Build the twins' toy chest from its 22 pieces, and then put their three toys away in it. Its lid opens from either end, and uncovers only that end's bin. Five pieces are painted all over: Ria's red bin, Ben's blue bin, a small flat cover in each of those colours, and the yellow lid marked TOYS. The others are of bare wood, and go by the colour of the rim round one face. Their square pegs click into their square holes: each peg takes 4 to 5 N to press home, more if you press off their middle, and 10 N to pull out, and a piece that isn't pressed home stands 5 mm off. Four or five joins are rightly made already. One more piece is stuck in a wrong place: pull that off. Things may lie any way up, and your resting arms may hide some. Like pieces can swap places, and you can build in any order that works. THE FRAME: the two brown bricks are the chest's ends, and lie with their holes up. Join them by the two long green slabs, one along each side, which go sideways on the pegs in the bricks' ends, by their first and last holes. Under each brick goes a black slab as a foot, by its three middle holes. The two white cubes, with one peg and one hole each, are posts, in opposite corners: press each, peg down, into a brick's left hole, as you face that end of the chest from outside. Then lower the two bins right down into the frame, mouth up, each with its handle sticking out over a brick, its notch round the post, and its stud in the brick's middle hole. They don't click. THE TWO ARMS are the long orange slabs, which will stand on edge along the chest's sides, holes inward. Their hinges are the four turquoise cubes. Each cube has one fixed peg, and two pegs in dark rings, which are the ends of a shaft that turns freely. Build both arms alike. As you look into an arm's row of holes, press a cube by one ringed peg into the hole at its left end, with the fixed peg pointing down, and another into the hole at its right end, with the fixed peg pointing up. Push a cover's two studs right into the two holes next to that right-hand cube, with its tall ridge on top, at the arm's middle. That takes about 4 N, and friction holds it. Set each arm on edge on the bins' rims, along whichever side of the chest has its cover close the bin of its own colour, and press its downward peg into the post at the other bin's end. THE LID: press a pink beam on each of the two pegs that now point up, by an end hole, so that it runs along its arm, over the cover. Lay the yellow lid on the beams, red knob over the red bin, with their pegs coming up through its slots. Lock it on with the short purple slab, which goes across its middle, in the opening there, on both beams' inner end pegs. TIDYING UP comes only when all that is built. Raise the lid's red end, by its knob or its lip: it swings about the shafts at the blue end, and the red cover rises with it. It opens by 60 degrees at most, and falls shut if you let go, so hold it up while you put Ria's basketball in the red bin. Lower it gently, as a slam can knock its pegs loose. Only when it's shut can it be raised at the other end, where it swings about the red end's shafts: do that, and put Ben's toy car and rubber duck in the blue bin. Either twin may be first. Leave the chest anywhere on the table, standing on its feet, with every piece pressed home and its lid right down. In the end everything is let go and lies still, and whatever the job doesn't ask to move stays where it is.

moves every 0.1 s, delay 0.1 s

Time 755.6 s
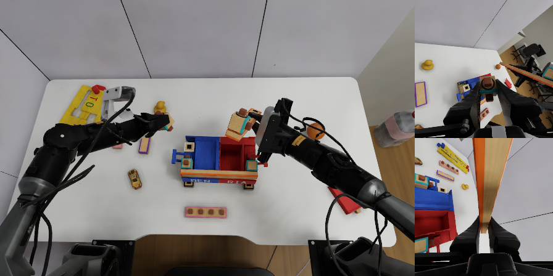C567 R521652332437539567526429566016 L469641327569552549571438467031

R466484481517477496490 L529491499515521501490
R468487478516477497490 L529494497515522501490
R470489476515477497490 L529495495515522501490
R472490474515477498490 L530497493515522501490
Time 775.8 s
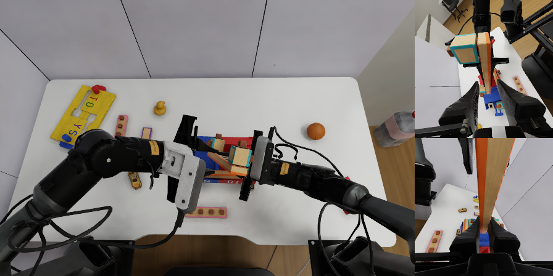C567 R500653306406518530520459589016 L499632295571568518479545413039

L509508502
L510508502
L510509501
L509509501
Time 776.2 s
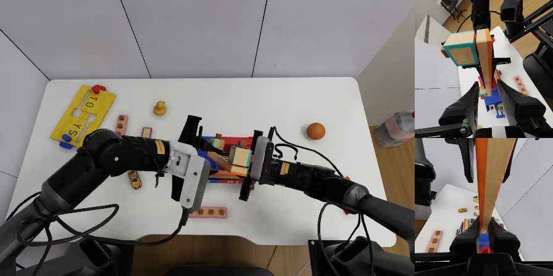C567 R500653306406518530520459589016 L501633295571568517478545414039

L508508501
L506506501499500500462
L505504501499500500462
L503503501499500500477
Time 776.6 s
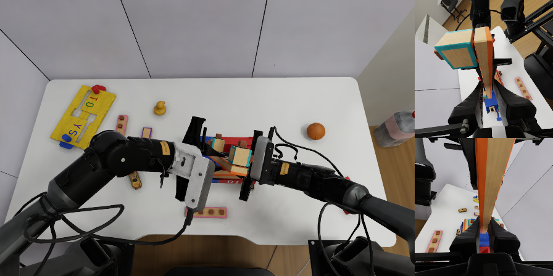C567 R500653306406518530520459589016 L503635295571568517478545414019

L503503501498500500486
L503503501498500500486
L503503501499500500486
L503503501
L503503501
L503503501
L503503501
L503503501
L503503501
L503503501
L502502500
L502502500
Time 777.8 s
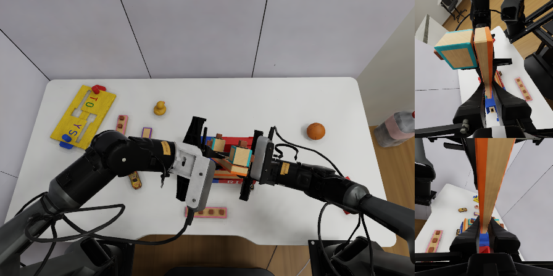C567 R500653306406518530520459589016 L503635296571568517478545413015

L502502500
L502502500499500500515
L502502500499500500515
L501501500499500500512
hold
L499498499
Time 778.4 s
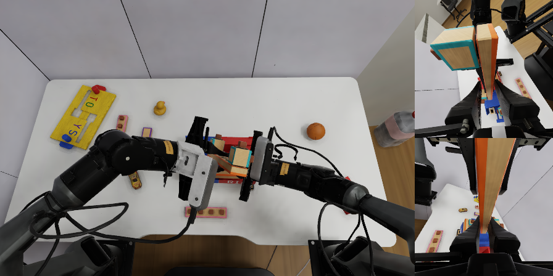C567 R500653305406518530520459589016 L504636296571568517478544413029

L499498499
L498498499
L498498499
L498498499
L498498499
L498498499
L498498499
L498498499
L498498499
L498498499
L498498499
L498498499
L498498499
L499498499
L499498499
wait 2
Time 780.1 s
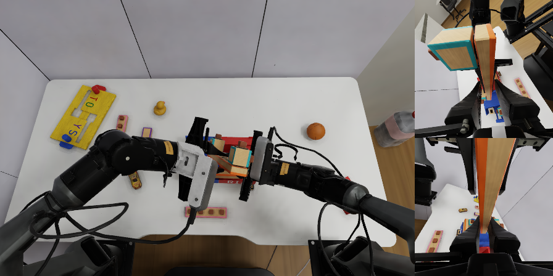C567 R500653305406518530520459589016 L504636296571568516478544413029

hold
hold
L500499500
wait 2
L501499500500500500472
L501499500500500500472
L500499500500500500486
L500499501500500500486
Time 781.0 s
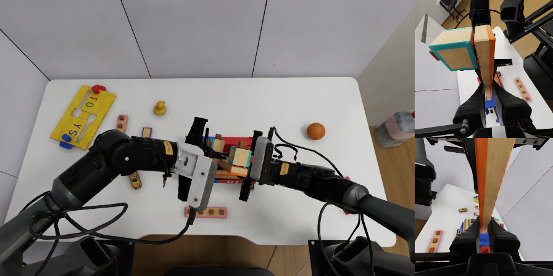C567 R500653305406518530520459589016 L504636295571568516478544413015

L500499501500500500486
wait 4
R500500500500500500524
R500500500500500499524
R500501500500500499518
R500502500 L501500502
R501503499 L501499502
